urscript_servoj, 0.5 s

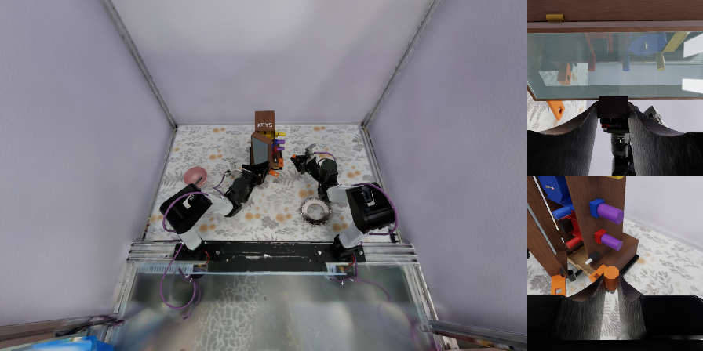R joints 16 94 32 61 -25 0, 396 -123 157, 76 65 0, 65 -76 0, 17. L joints -45 98 32 66 -24 -90, 343 10 176, 93 -37 1, -1 -1 100, 36. Camera -173 -1 957, 51 2 -86, 1 -100 -2
servoj([0.2734, 1.6339, 0.5543, 1.0664, -0.4306, -0.0045]) # right
rq_move(208) # right
servoj([-0.7923, 1.7128, 0.5537, 1.1598, -0.4192, -1.5745]) # left
rq_move(151) # left

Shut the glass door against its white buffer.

rq_move(255) # right
servoj([-0.8509, 1.8100, 0.6756, 1.1255, -0.5882, -1.5893]) # left
rq_move(166) # left
